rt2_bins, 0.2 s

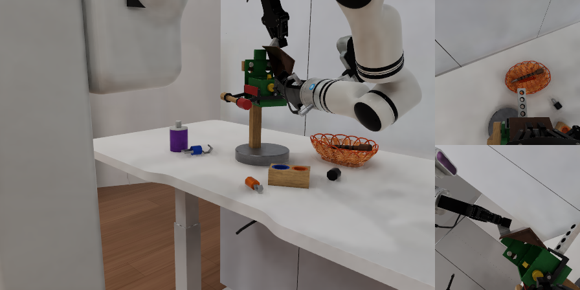R 359 -81 195, 43 90 -2, 57 -29 -77, 0. L 426 -33 295, 30 -13 -94, -43 -90 -2, 12. Camera -362 -607 282, 69 68 -24, 70 -71 0

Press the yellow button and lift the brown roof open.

0 128 128 128 128 128 128 255 138 123 127 128 129 128 217
